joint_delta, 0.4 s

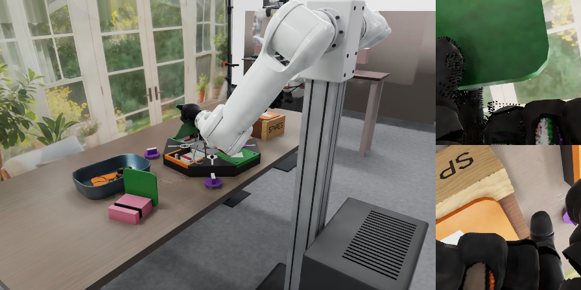R joints -45 -2 3 -127 43 37 -32, 364 -284 139, 30 70 -64, -63 65 42, 22, tips -6 -139 193, 4 -155 186, 0 -131 118, 8 -123 102, 20 -127 101. L joints 59 -72 -23 -71 55 35 25, 552 -38 120, 46 -53 -71, 86 6 51, 4, tips -17 153 185, -6 151 173, -19 132 96, -3 134 89, 8 132 78. Camera -325 938 550, 56 -73 -38, -79 -61 0

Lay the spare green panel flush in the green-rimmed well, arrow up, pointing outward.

R500500500500500500500503t501500500i500501499r500500500l500500500 L518485498538495491536496t500500500i500500500m500500500
